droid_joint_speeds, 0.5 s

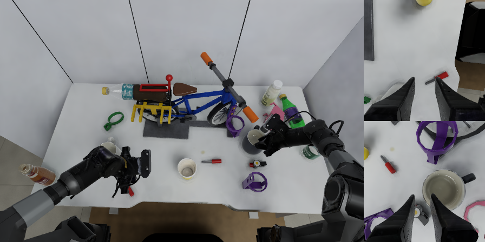R joints -16 97 -55 39 55 -89, 321 -285 121, 21 48 -85, 77 -62 -16, 23. L joints -35 73 -42 1 52 49, 193 174 141, 15 -11 -98, -99 -9 -14, 31. Camera 1 -6 850, 49 2 -87, 3 -100 -1

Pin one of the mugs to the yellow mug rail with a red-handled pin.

[0.00, 0.00, 0.00, 0.00, 0.00, 0.00, 0.77, -0.19, 0.00, 0.14, 0.17, -0.03, 0.39, 0.70]
